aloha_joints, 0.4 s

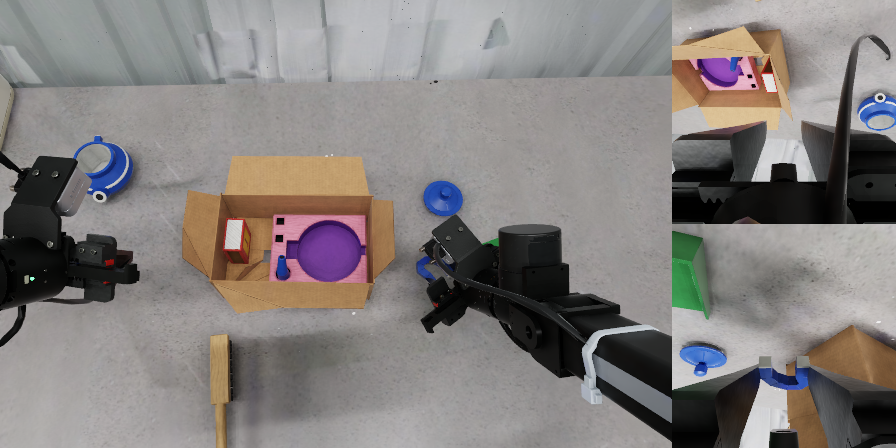R joints 0 89 29 3 -16 -25, 312 -207 87, 49 29 -82, -48 88 2, 39. L joints -2 79 68 -51 17 9, 329 190 262, 39 -31 -87, 30 93 -19, 32. Camera 139 -20 740, 38 -6 -92, -12 -99 1
[-0.043, 1.372, 1.182, -0.893, 0.288, 0.158, 0.35, -0.001, 1.556, 0.506, 0.054, -0.287, -0.430, 0.43]

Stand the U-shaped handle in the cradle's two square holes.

[-0.250, 1.718, 1.568, -1.058, 0.448, -0.009, 0.34, -0.378, 1.369, 0.604, -0.268, -0.940, -0.882, 0.00]
